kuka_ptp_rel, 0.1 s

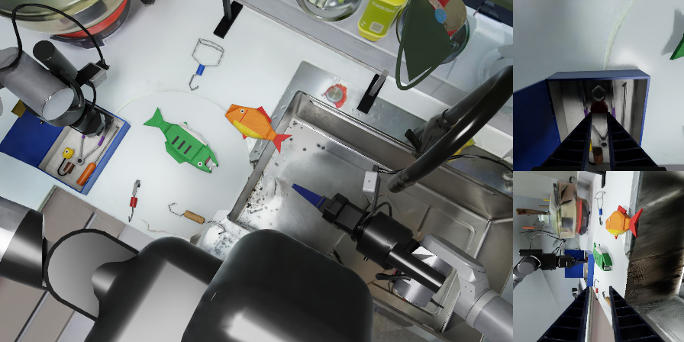R joints -60 -71 91 -119 -30 -19 17, 281 12 303, 20 94 -28, 9 -30 -95, 28. L joints -89 119 -119 -115 95 47 81, 199 487 233, 6 1 -100, -3 -100 -1, 22. Camera 116 23 1203, 17 9 -98, 47 -88 0

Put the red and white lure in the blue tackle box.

R: GRIP(28.3)
L: PTP_REL {A1 0.70, A2 -0.43, A3 0.00, A4 0.19, A5 -0.06, A6 -0.79, A7 -0.08}
L: GRIP(0.0)
